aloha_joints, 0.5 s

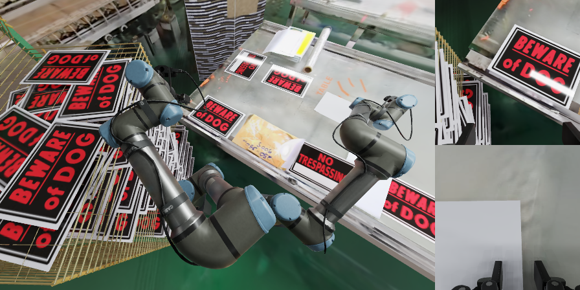R joints -127 -152 -50 -45 93 -5, 674 -896 22, 36 -22 -91, -53 -85 0, 36. L joints -46 -54 -111 -85 72 40, 375 295 410, 47 -1 -88, 1 -100 2, 88. Camera -110 9 983, 44 11 -89, 13 -99 -6
[-0.808, -0.950, -1.939, -1.480, 1.262, 0.692, 1.00, -2.218, -2.645, -0.878, -0.782, 1.616, -0.082, 0.41]

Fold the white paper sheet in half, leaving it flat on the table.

[-0.808, -0.950, -1.939, -1.480, 1.262, 0.692, 1.00, -2.218, -2.651, -0.886, -0.767, 1.617, -0.081, 0.00]
